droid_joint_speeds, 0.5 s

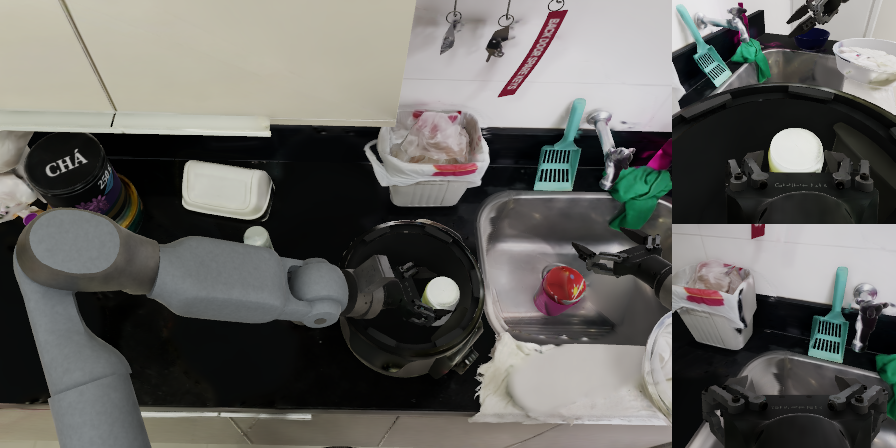R joints -104 7 69 97 70 -33 -26, 544 -466 404, 77 31 -56, 37 -93 -1, 102. L joints 138 65 -84 -112 -105 4 -9, 431 -182 353, 28 -77 -57, -94 -34 1, 74. Camera 29 10 1308, 49 1 -87, 5 -100 2

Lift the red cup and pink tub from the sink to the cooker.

[-0.12, -0.24, -0.12, -0.21, -0.20, 0.17, -0.28, 0.67, -0.17, -0.12, -0.05, -0.09, -0.10, 0.13, 0.07, 0.27]
